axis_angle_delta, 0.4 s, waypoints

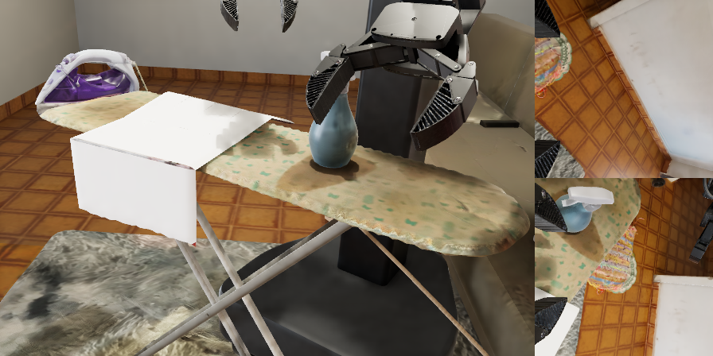R 281 -80 210, 54 47 -70, 65 -76 0, 73. L 579 236 172, 79 -9 -60, -14 -99 -4, 105. Camera 1006 416 336, -76 -49 -42, -56 83 4

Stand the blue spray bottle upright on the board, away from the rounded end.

right position: -3.6 3.7 -1.1; rotation: -0.23 0.19 0.95 6.5; gripper: 7.2
